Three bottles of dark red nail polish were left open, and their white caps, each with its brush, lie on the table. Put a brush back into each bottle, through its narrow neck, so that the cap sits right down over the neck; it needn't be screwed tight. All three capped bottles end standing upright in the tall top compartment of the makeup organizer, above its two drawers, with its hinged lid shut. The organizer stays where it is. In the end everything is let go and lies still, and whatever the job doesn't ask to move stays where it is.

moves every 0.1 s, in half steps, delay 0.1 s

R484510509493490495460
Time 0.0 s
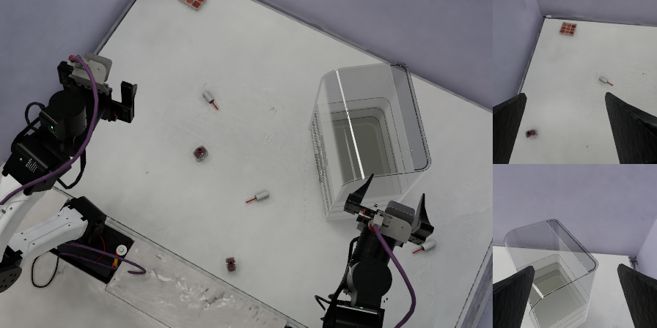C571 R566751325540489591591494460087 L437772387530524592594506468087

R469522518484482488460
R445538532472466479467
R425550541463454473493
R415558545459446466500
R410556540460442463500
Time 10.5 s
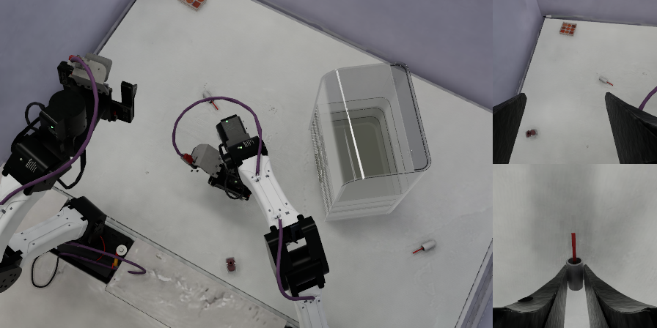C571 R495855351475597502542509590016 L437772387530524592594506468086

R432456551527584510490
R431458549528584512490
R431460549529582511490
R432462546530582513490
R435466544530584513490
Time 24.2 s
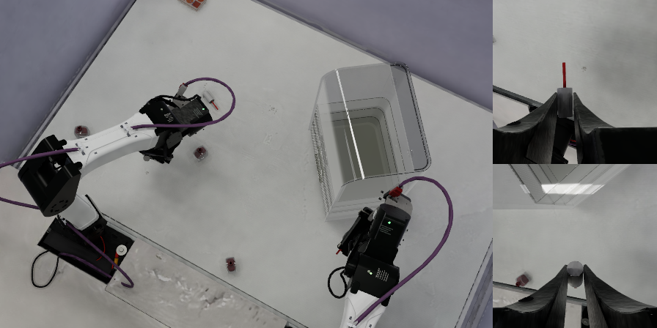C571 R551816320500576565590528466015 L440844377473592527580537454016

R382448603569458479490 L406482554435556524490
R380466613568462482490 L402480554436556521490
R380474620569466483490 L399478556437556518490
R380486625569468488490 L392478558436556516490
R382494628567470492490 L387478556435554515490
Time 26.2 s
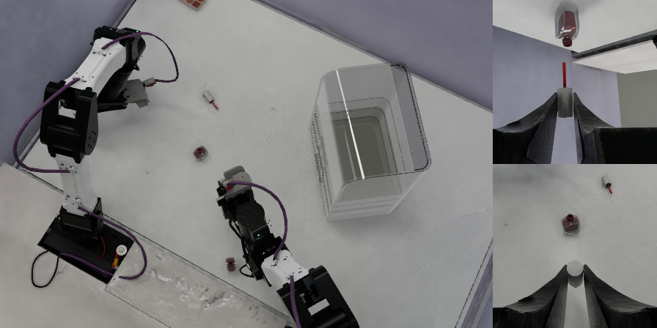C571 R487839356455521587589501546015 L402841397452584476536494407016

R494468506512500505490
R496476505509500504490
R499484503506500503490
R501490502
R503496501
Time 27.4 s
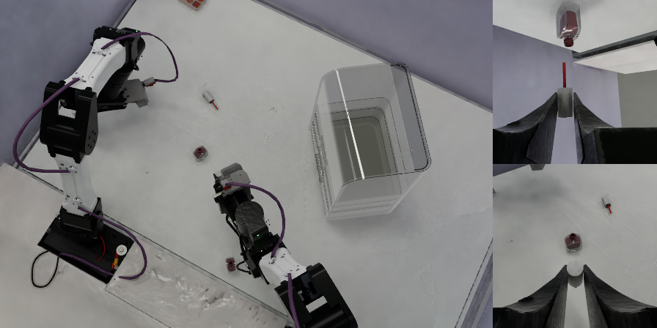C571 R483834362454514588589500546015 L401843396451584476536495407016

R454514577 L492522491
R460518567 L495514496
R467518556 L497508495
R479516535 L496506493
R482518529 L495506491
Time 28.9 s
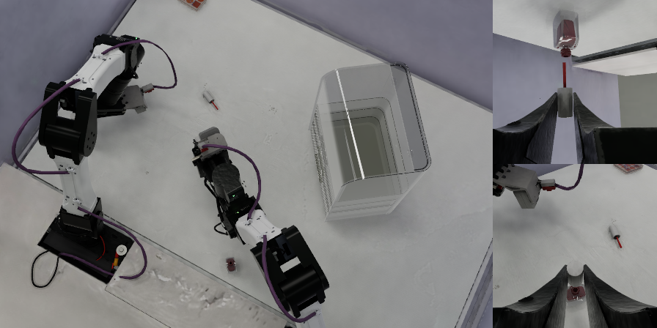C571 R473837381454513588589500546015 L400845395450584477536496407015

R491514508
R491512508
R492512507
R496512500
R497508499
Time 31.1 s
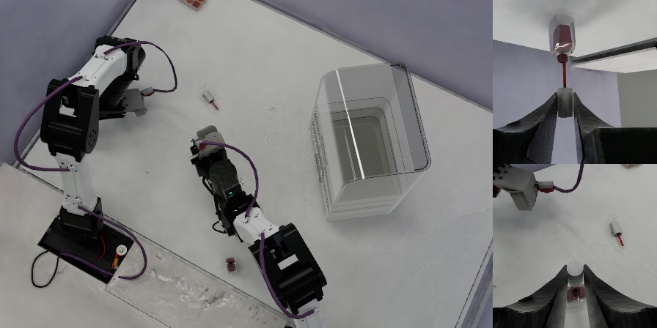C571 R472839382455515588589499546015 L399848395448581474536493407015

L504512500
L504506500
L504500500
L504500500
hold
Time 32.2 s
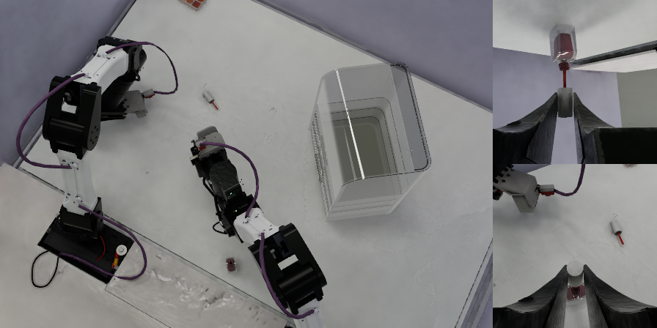C571 R472839381455515588589499546015 L399850394448581473536492407015

R500512500 L498522501510500497490
R500514500 L499516505511500498490
R500518500496500498490 L499516505512500497490
R500516500 L499510505511500498490
R500516500 L499510505509500499490
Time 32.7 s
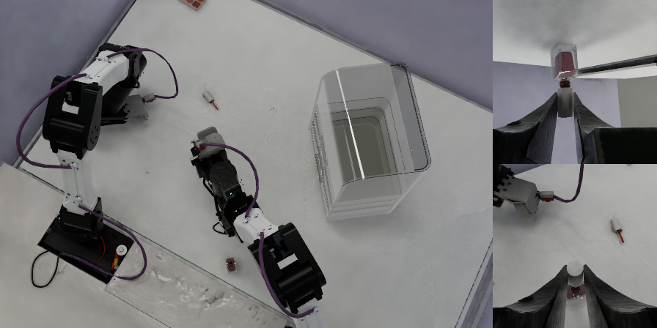C571 R472841381455516588589499546015 L399855393449582475536493407015

R500518500 L500508507508500498490
R500520500496500498490 L500510507508500498490
R500516500 L500506504506500499490
R500510500 L499502503
R500508500 L499502503
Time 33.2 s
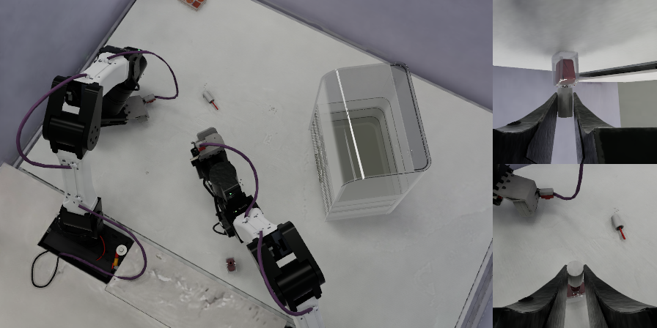C571 R472842381455517588589499546015 L399856394449583476536494407015

R500508500 L499502503
R500506500 L499502503
R500506500 L500502504
L500502504
L501502506
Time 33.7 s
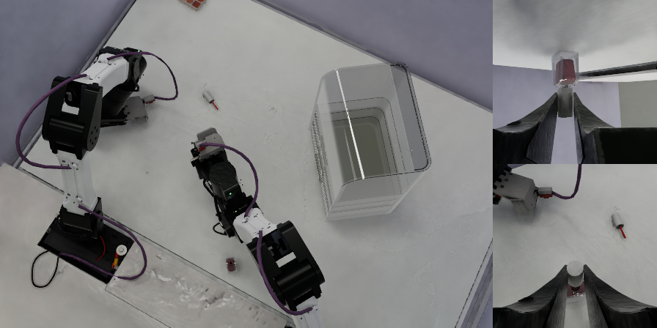C571 R472843381455518588589499546015 L399856394449582477535495407015

L501502506
L501502506
L500500504
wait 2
R498512501
R498520501503500501490
R498522501
R498518501506500503490
R498508501507500505490
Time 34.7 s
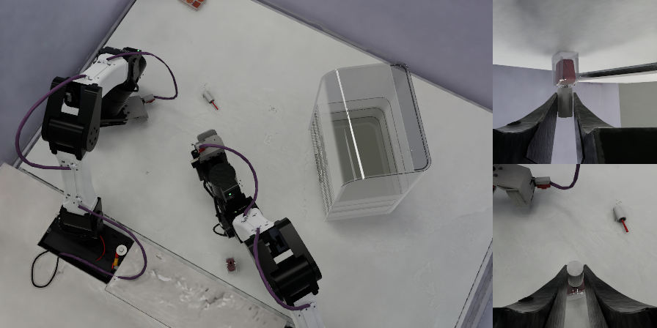C571 R473849381456519588589499545015 L399856394449583477535496406015

R498502501507498505490
R498498501507498505490
R498500501506498503490
R497502499506498503490
R497504499506498503490
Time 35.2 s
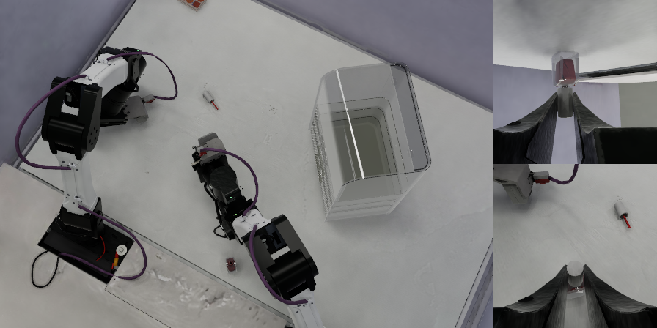C571 R472850381456517588589499545015 L399856394449583477535496406015

hold
hold
hold
hold
hold
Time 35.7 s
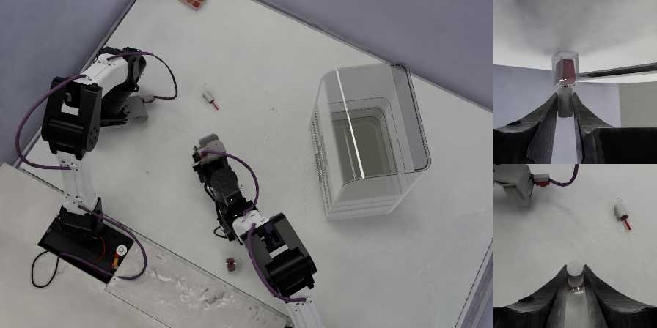C571 R472850381455515588589499545015 L399856394449583477535496406015

hold
hold
hold
R500500500497500499533 L501500502500500500533
R500500500497500499533 L501500502500500500533
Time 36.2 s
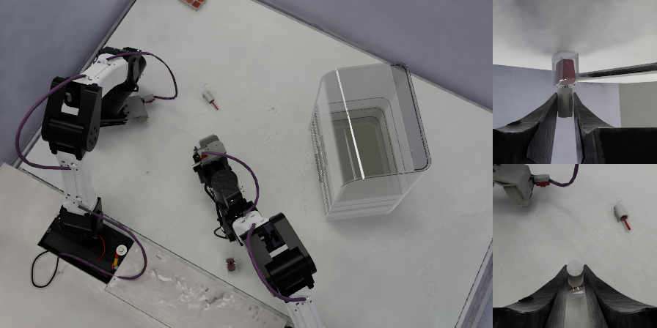C571 R472850381455514588589499545031 L399857395450584478535497407031

R500500500497500499530 L500500500500500500530
L496494493
L495492491496500505500
L495492491496500505500
R500496500 L495492491496500505500
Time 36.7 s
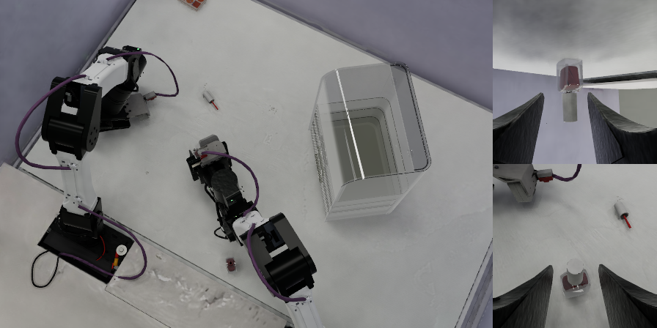C571 R473851381455516588589499545047 L400857395451585479536498407047

R498494501 L495492491496500505500
R498492501 L496494493
R501466495 L496472498
R505444488 L497450499
R520420479506502494487 L510428506504494500500
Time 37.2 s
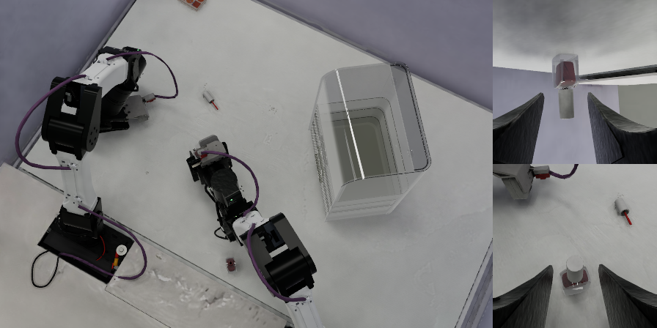C571 R473852380456518588589499545047 L399855394450583477536495407047

R532396472512504489487 L521416509511486498500
R551406473516510472490 L541430511517470497494
R568434474518514459500 L559454505520456495494
R586472478519520441500 L580486502523442491500
R598496478517524430500 L592512500522434490500
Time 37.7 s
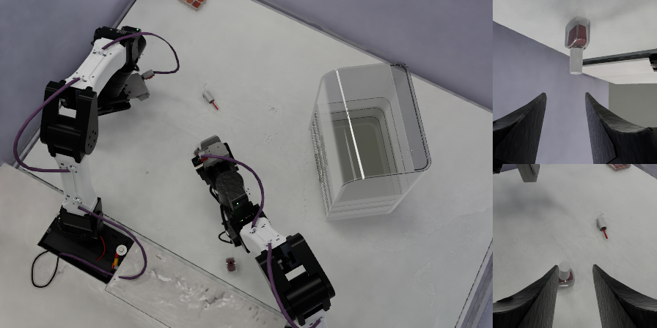C571 R482837375462517591588478541035 L406842400456588482553509415042

R606498480520528422500 L600530502522426490500
R609486481523528420500 L604538505524422489500
R612470482526528421500 L609534509525420488500
R612462482526528421500 L611532512527420487500
R612454482526528421500 L613532516525418488500
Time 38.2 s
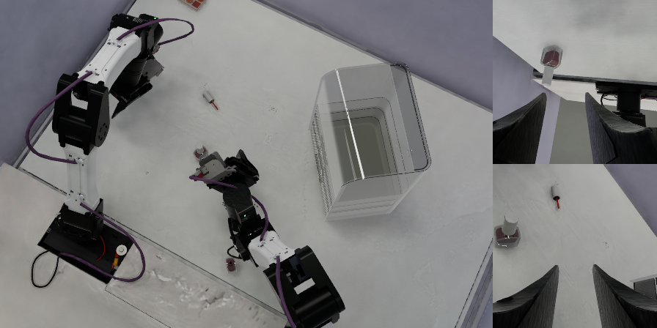C571 R498838370481522596571436529035 L423845403468593481583517446042

R609448481527528422500 L615534519525418488500
R611442480525530423500 L617534523525418488500
R615436480525532423500 L619532526525418488500
R617432479525532423500 L620530532525416488500
R615428475525532423500 L622532540527416487500
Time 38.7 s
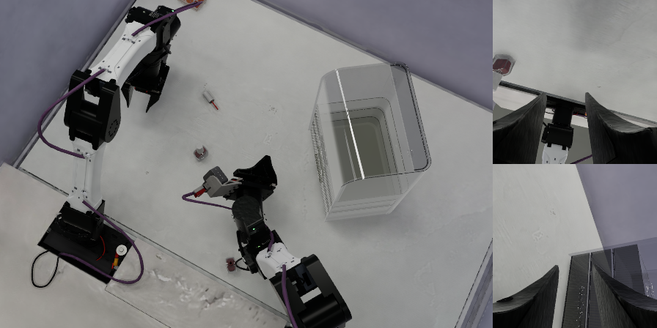C571 R515834365502517599535408515035 L441848407480597485598519491042

R605430474522532430500 L623532545527416487500
R593430474519530436500 L624532546526416485500
R573434479518524451500 L625530548528416484500
R561440481516520463500 L626530550528418484500
R543452487515516478500 L616528549526424485500
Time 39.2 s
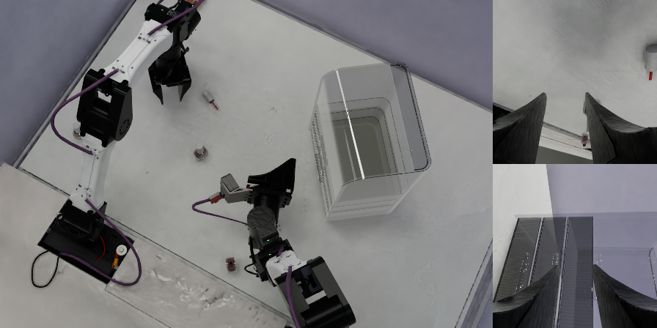C571 R527828362516508598502400508035 L459850413489599494592513537042

R532462491512512489500 L610526550523430484500
R524470493511510496500 L588524541517442486500
R521476492509508499500 L572522537514454488500
R519478493508508502500 L550520527510470490500
R519482493508508502500 L537518520507482492500
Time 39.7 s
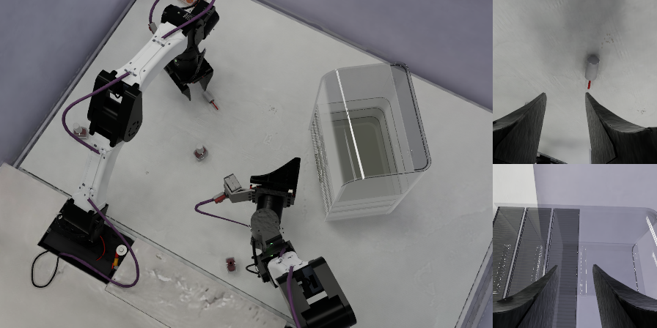C571 R528826362518505598498400505035 L470852418492600500578506562042

R518484494506508503500 L529516514505490493500
R512488497505506501500 L525516511503494494500
R506494499 L525516511503496494500
L525516511503498494500
L521514509503498494500
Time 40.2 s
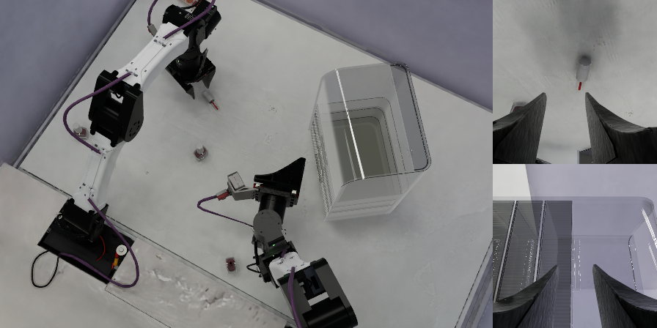C571 R530823361521502598499400502035 L472853419494600501576504565042

L517510506
L509504504
hold
hold
L495502496
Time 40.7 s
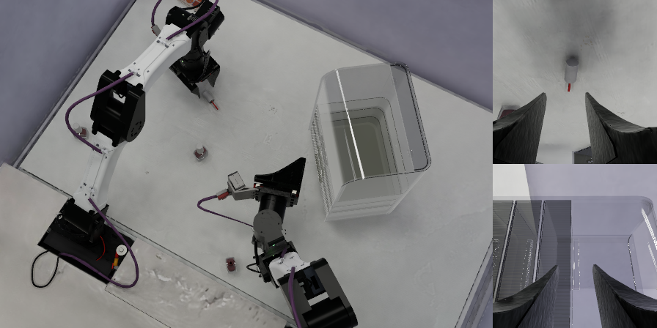C571 R530823361521502598499400502035 L474854420496600503575501566042

L495502496
L495502496
L495502496
L495502496
L495502496
L495502496
L495502496
L497502495
L498500497
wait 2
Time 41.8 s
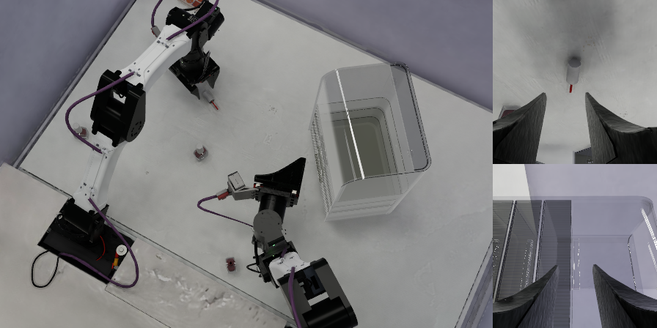C571 R530823361521502598499400502035 L474855419496600502575502566042

hold
R523502508 L505510504493508495500
R542500513498498501500 L508522507487512489500
R548500516 L511526507483514487500
R544500512 L509530508482514485500
R526496508501492502500 L507524508484512484500
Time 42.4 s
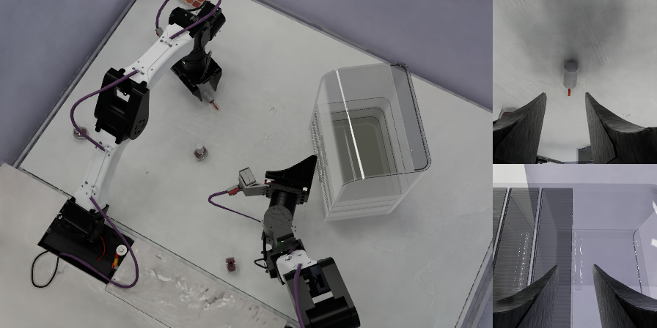C571 R539824363524503597498400503035 L475859419499600495579504562042

R522494506501492502500 L507518508486512483500
R515492503503492501500 L507510508489510485500
R505490501504494502500 L507508505490508487500
R497490499504494502500 L506508506490504487500
R496488500504496502500 L503510505490504487500
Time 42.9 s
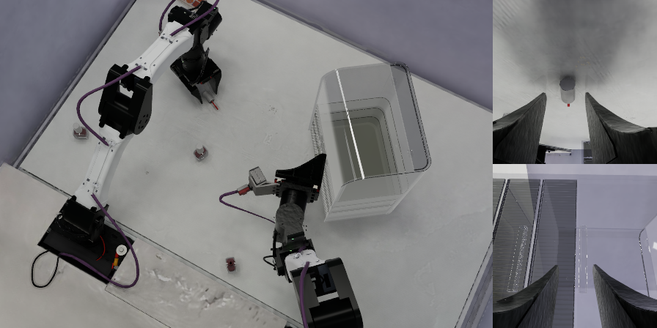C571 R542825364522504598498400504035 L476864419505599486582504558042

R497488499 L501512506491502489500
R499488498 L501512506491502489500
R499490498 L504508507492502491500
R502494499 L504502507495502491500
L504502507497502495500
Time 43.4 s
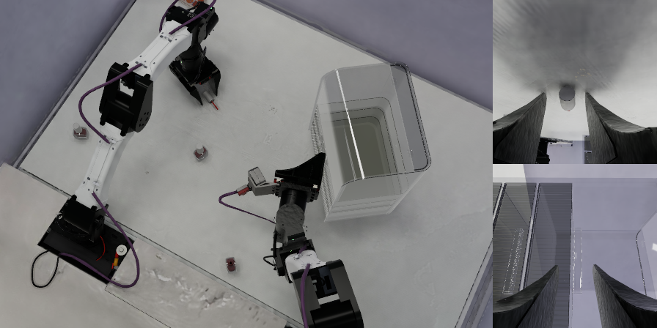C571 R541823364520503598499400503035 L476866419509598482582503557042

L500502504
L500502504
L500502504
L500502504
L500502504
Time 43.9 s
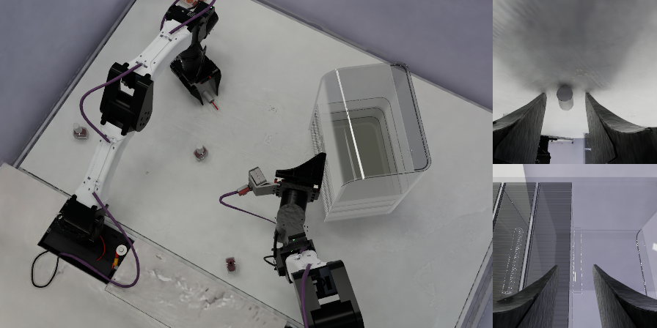C571 R542824364520503598499400503035 L476866420510598481582503557042

L500502504
L499502503
hold
hold
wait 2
R500500500500500500465 L499502503502500499460
